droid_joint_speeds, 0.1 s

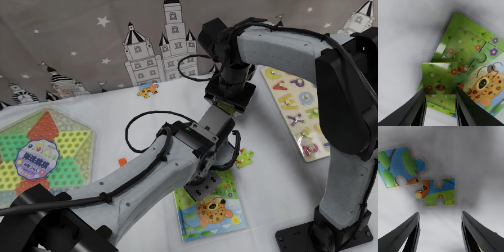R joints 18 114 80 -57 0 59, 345 -118 34, -1 0 -100, -66 -75 0, 54. L joints -51 92 54 -46 1 14, 180 7 39, 6 -9 -99, -90 -43 -1, 38. Camera 7 67 684, 43 -11 -90, -25 -97 0

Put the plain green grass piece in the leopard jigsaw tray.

[0.00, 0.00, 0.00, 0.00, 0.00, 0.00, 0.44, -0.01, 0.26, 0.04, 0.12, 0.13, 0.67, 0.74]
